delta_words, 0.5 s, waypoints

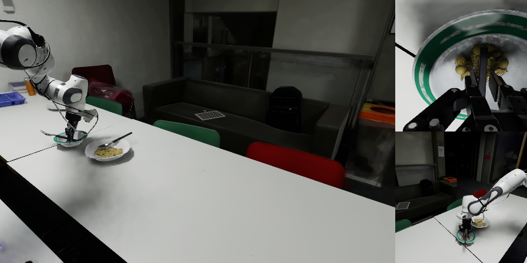R -670 569 1165, -30 95 -4, 11 0 -99, 22. Camera 607, 1 40 92, 100 -2 0

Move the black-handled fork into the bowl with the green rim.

R right 2 tipaway 0 open 1
